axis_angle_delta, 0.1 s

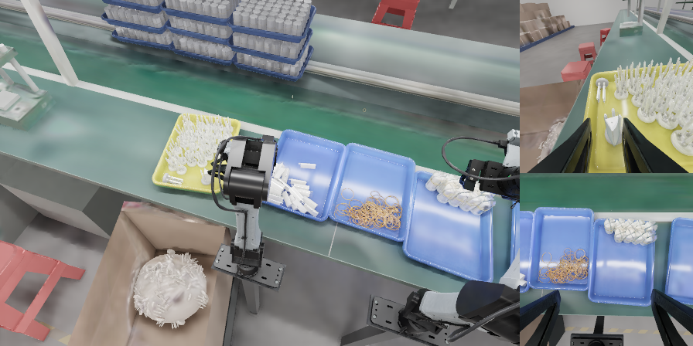R 282 -268 312, 47 3 -88, 3 -100 -2, 98. L 231 432 116, -16 95 -26, 99 14 -10, 33. Camera -234 107 923, 52 18 -84, 33 -95 -1

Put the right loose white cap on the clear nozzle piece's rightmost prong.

right position: 0.0 0.0 0.0; gripper: 9.8
left position: 0.6 0.3 2.1; rotation: 0.76 -0.65 0.02 5.8; gripper: 3.4
